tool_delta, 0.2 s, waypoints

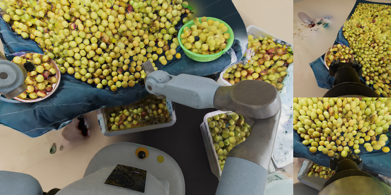R -12 987 352, -20 90 38, 89 0 46, 44. L -495 763 309, -33 84 42, 81 3 58, 40. Camera 1357, 0 97 24, 100 0 0

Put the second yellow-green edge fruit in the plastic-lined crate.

R500500500499499501495 L500500500501500500501
